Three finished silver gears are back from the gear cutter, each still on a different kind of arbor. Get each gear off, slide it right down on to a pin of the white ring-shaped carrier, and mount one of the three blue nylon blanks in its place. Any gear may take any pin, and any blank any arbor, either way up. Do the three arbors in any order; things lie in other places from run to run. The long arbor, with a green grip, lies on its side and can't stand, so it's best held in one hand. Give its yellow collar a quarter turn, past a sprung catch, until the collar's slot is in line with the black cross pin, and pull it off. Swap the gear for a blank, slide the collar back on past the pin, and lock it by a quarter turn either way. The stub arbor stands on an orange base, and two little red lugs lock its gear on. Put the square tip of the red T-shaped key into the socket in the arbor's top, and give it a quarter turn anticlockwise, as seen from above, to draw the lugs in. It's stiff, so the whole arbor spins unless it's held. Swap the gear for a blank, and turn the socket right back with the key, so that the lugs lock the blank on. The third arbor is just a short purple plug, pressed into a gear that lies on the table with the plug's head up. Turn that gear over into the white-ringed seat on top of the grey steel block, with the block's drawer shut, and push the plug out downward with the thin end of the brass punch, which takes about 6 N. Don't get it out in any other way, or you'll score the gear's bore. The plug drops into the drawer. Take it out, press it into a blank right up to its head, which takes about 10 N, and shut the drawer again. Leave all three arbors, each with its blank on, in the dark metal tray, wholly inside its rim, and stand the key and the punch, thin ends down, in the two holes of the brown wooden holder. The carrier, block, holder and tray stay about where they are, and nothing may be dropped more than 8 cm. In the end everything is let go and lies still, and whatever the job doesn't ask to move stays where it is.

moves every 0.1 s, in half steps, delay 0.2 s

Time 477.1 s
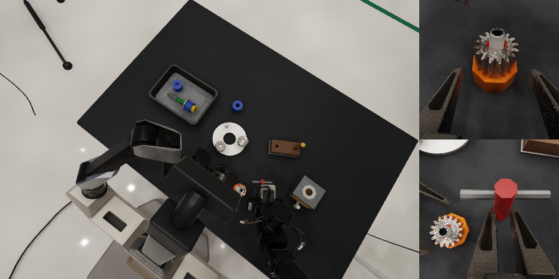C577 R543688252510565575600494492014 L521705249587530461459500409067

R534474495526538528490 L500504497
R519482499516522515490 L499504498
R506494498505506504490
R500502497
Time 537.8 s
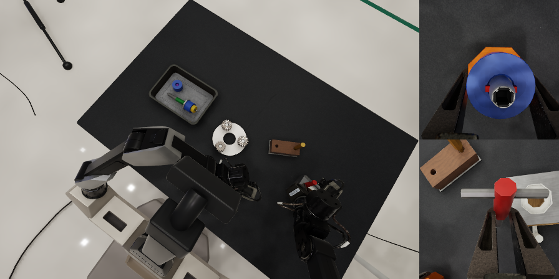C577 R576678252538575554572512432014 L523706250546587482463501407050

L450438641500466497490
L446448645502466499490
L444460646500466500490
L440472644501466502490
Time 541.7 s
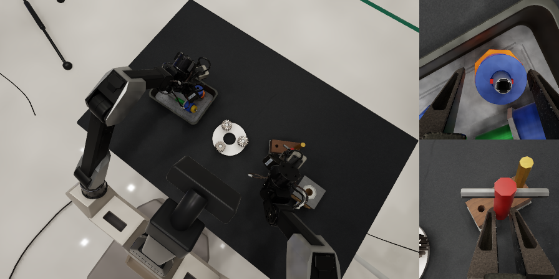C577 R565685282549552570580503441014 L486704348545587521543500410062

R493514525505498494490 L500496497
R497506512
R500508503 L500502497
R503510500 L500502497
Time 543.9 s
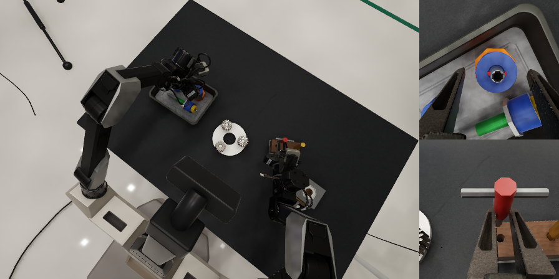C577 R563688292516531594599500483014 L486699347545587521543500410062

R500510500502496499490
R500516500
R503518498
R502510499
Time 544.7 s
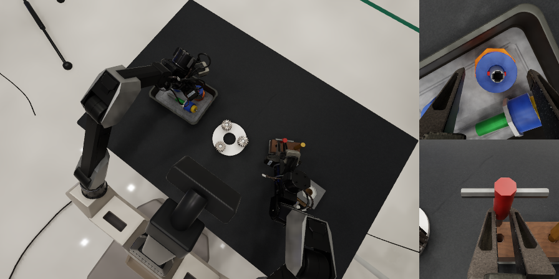C577 R563690292513529595599500486014 L486699347545587521543500410062

hold
R497486500493498500490
R496472501484498502490
R500466503488500501490
R501466504497502500490
R500486500
R499494498497500500490
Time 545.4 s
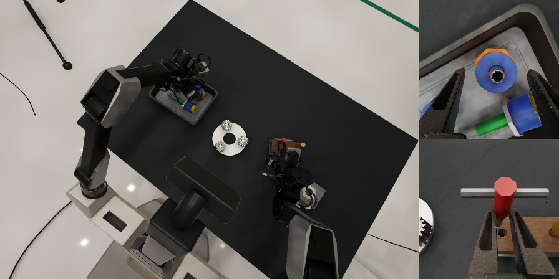C577 R562689291511538592599500488014 L486699347545587521543500410062

R500494500
R501494502
R503500500500502500490
R503508498497502500490
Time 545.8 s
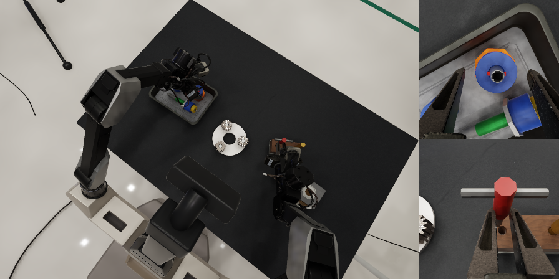C577 R562689291511541591599500488014 L486699347545587521543500410062

R506510498
R506512498
R504510499
R503504500
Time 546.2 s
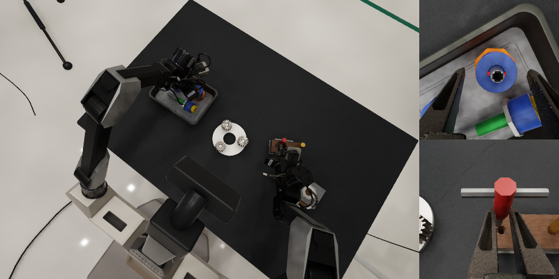C577 R562689291512541590599500487014 L486699347545587521543500410062

hold
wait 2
R503506500497500500490
R506510498492500499490
R503514498492500499490
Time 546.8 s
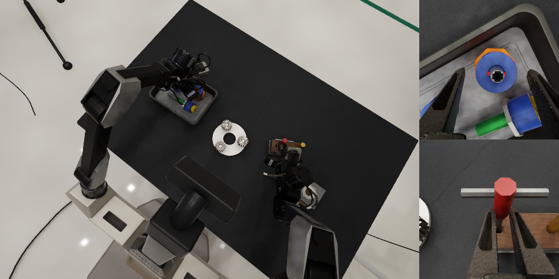C577 R563690291512541590599500487014 L486699347545587521543500410062

R502510499
R500510500
R500514500
R500518500
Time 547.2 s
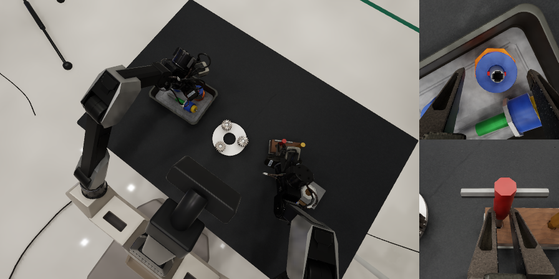C577 R563693290512545589599499487014 L486699347545587521543500410062

R500520500
R500518500
R500516500
R500510500
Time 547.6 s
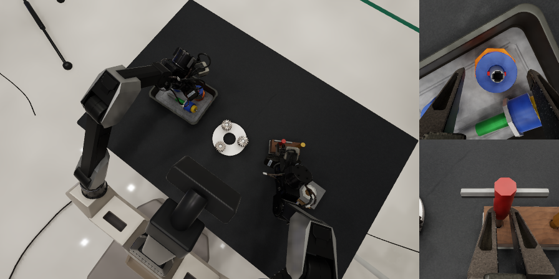C577 R563695290512544589599499487014 L486699347545587521543500410062

R500504500
hold
hold
hold
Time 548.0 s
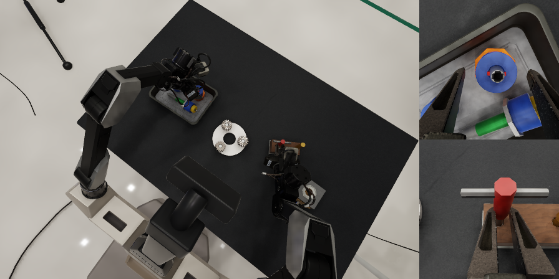C577 R563697290512545589599499487014 L486699347545587521543500410062

R500512500
R499522498
R500524497
R500518497
R500508500
hold
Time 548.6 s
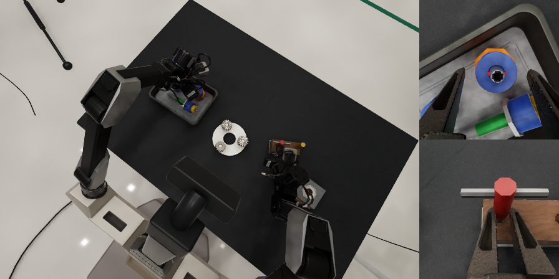C577 R564699290513545589599498487014 L486699347545587521543500410062

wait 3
R500500500500500500516 L488490491500500500508
R500500500500500500516 L477480482500500500508
R500500500500500500513 L462462469500500500514
L456442461503500498510
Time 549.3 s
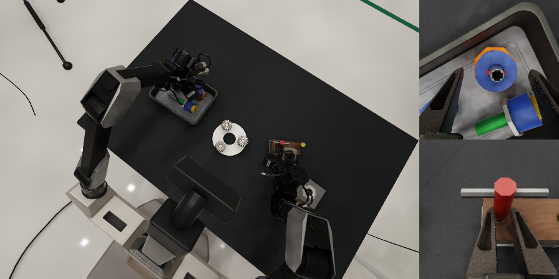C577 R564700290513545589599498487021 L485699346544587521543500410067

R496494485 L461444467503500498506
R495488469 L471454474
R491468447500500500516 L483474488
R488446437503500500516 L491488494
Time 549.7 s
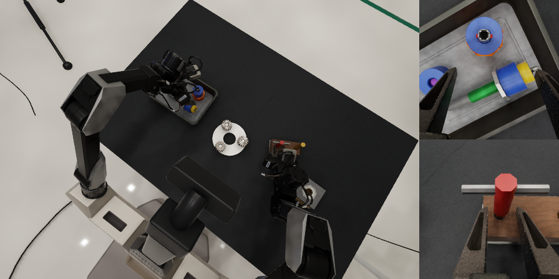C577 R563700289512545588599499487028 L478692340544587521543500410078

R484434435504500499540 L494496499
R482428436504500499537 L497498500
R486444451504500499524
R488458464503500500506
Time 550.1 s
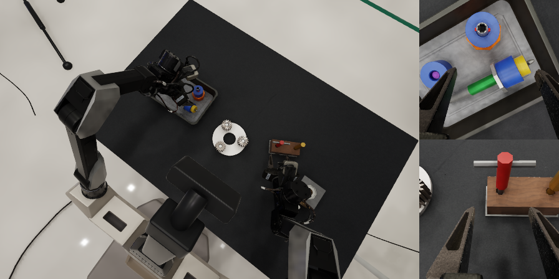C577 R561693277512546588599499487064 L477690339544587521543500410079

R494478482
R497490492
R499494498
hold
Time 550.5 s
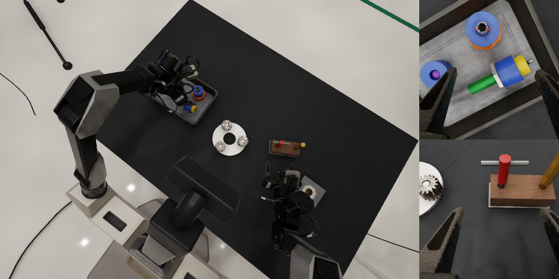C577 R559687271512545589599499487079 L477689339544587521543500410079

hold
hold
hold
hold
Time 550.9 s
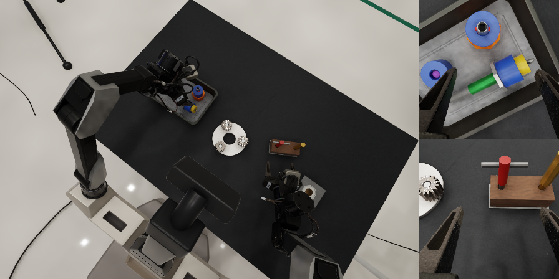C577 R559687271512544589599499487079 L477689339544587521543500410079

hold
hold
hold
hold
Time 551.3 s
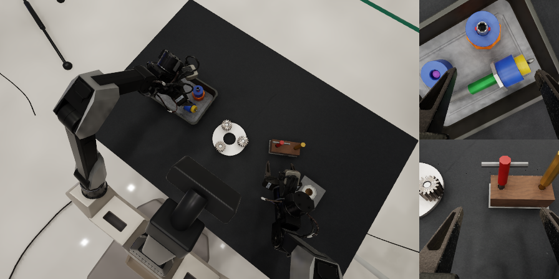C577 R559687271512544589599499487079 L477689339544587521543500410079

hold
hold
hold
hold
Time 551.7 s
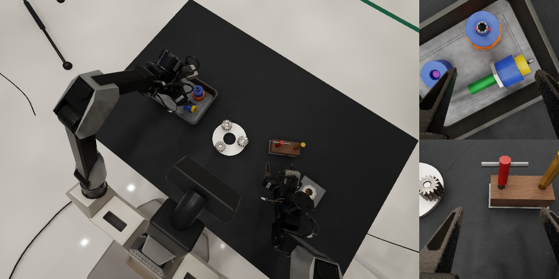C577 R559687271512544589599499487079 L477689339544587521543500410079

done
